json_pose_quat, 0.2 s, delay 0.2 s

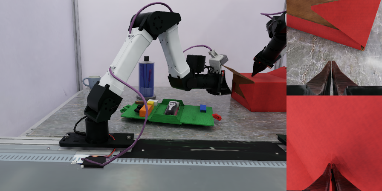R 420 -302 142, 66 3 -75, -55 -66 -51, 0. L 330 -163 83, 38 -92 -9, -92 -38 2, 0. Camera -551 157 300, 96 4 -26, 4 -100 0
{"right": {"position": [0.420, -0.302, 0.142], "rotation": [0.159, -0.854, 0.383, -0.314], "gripper": 0.000}, "left": {"position": [0.330, -0.163, 0.083], "rotation": [0.381, 0.618, -0.405, 0.556], "gripper": 0.000}}

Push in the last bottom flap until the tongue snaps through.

{"right": {"position": [0.409, -0.306, 0.120], "rotation": [0.137, -0.866, 0.385, -0.288]}, "left": {"position": [0.352, -0.139, 0.158], "rotation": [0.399, 0.594, -0.437, 0.545]}}
